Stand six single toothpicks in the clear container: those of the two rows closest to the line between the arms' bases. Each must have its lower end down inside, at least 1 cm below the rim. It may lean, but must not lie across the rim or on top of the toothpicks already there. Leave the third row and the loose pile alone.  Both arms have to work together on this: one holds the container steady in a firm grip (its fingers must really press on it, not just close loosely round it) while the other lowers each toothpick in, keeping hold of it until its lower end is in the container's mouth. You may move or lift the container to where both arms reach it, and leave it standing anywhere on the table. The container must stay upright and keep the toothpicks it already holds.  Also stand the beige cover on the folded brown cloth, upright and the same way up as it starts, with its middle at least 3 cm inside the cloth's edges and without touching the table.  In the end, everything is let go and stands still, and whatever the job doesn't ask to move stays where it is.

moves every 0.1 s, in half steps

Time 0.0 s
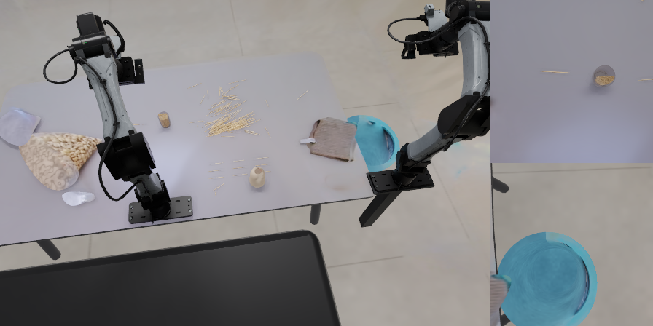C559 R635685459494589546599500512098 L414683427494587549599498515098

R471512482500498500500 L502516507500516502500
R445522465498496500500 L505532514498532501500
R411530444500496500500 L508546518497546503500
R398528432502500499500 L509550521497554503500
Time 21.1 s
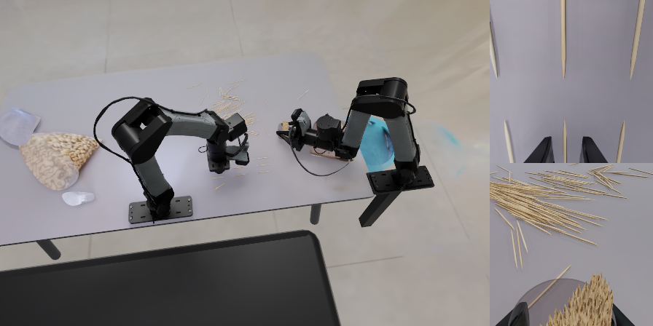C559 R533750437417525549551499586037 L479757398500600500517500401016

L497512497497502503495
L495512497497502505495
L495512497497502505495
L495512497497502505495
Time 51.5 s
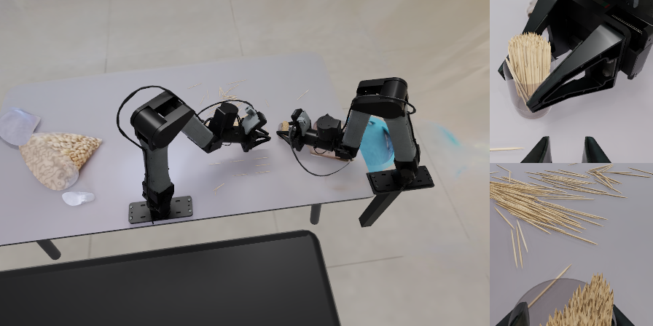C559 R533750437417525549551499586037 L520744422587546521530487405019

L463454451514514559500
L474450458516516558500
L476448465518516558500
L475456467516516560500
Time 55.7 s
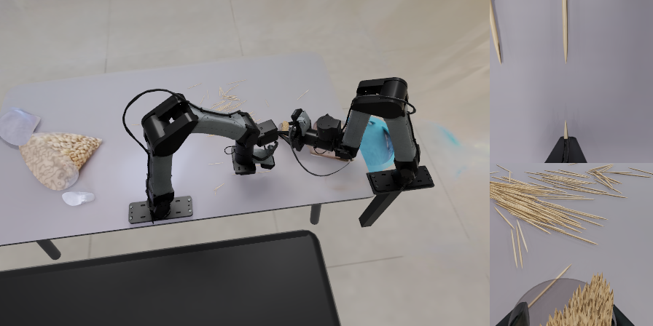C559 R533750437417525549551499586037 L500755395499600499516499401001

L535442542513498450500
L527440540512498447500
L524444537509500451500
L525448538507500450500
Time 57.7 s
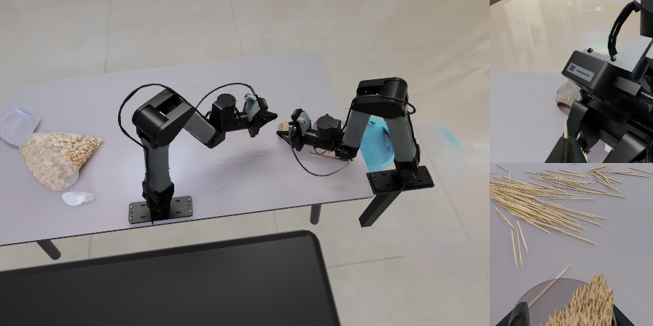C559 R533750437417525549551499586037 L528726432595512530530504405001

L537522516490500473500
L535526515489500487500
L528496511496500491500
L517476513502498490500
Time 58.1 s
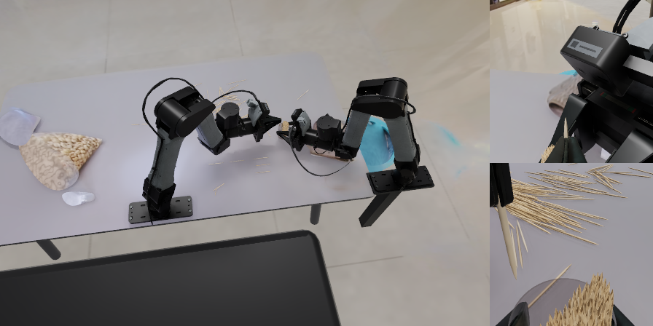C559 R533750437417525549551499586037 L531734433595507529529496404001

L510472511504498493500
L510474511506498493500
L510476509505500495500
L510476509505500495500
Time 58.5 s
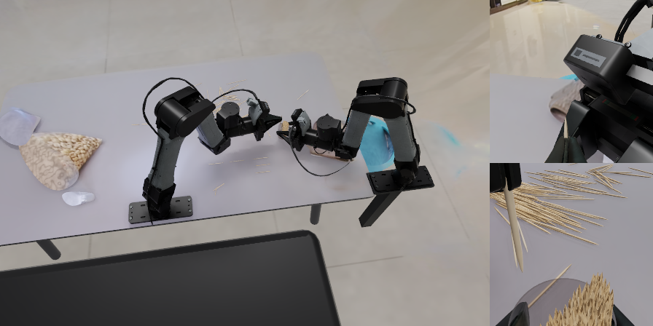C559 R533750437417525549551499586037 L532732434595506529530496405001

L509482506
L505488503
L502492500
L500496502
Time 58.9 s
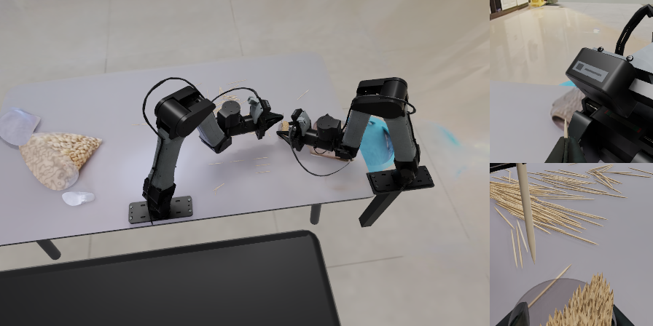C559 R533750437417525549551499586037 L533731434595504529530497405001

L500496500
L500496500
hold
L500496500
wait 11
L500510500
L500524502
L500536502
L500556500
L498564500495500505500
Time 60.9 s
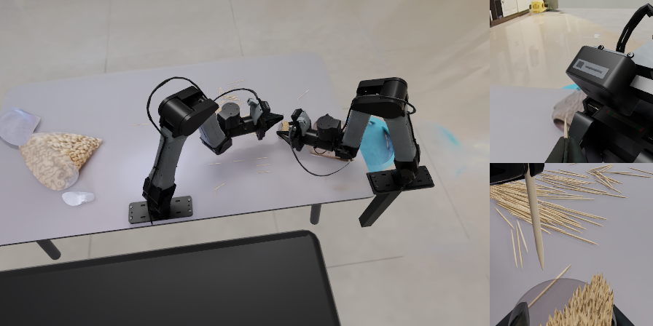C559 R533750437417525549551499586037 L533732435596502529529499404001

L498560500495500505500
L498552500495500503500
L498546500
L498538500
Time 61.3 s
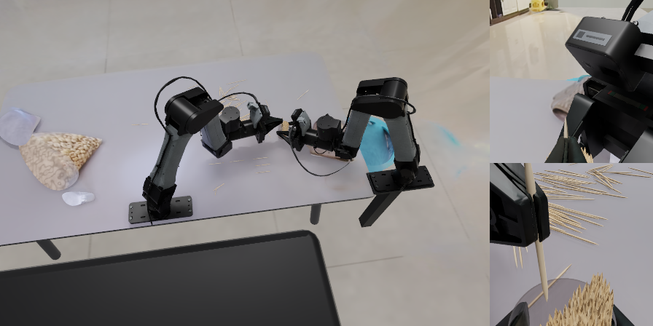C559 R533750437417525549551499586037 L533737435596502529529498404001

L498532500495500505500
L498528500497500503519
L498526500497500503519
L498528500497500503510
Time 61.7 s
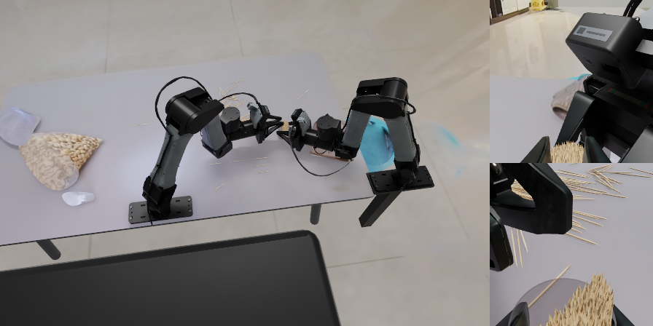C559 R533750437417525549551499586037 L533737435596502529529498404019

L499528498
L498524500
L498512500
L498506500
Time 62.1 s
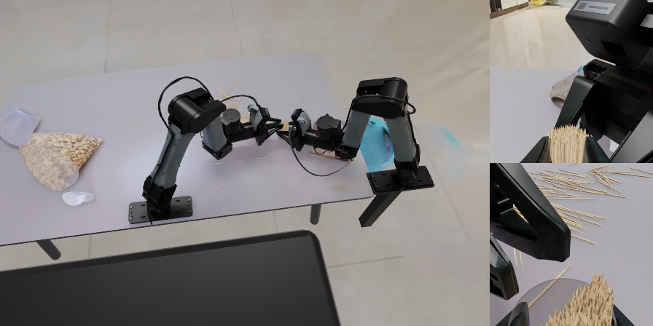C559 R533750437417525549551499586037 L533740435596504529530497404019

hold
hold
hold
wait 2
L480490482499500506500
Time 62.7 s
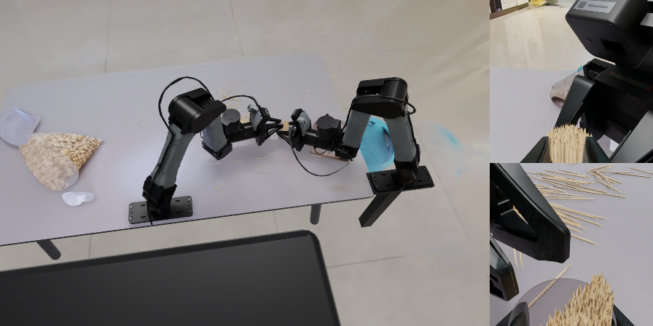C559 R533750437417525549551499586037 L533740434595504529530497405019

L459480465498500510500
L460476457493502533500
L471466461493506552500
L481454462502508558500
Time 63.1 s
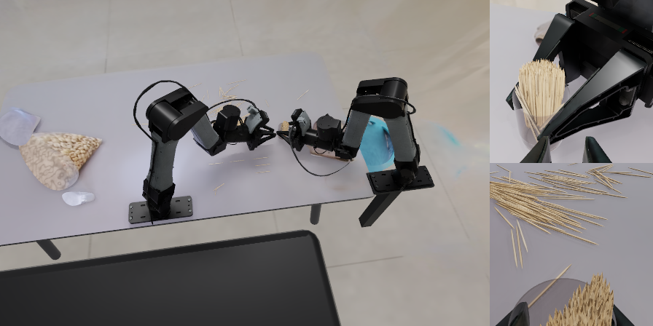C559 R533750437417525549551499586037 L525744426590535524530488405019

L486448465510512558500
L498452468511514561500
L499456471511514561500
L499458473511512561500
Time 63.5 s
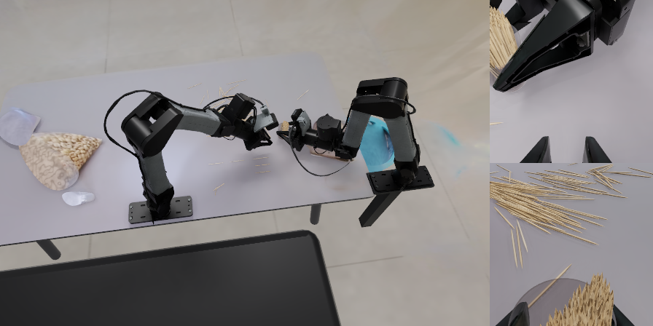C559 R533750437417525549551499586037 L522743417569571512526491404019

L496464474509512562500
L496468476506512564500
L497478479502510566500
L493498478499510570500
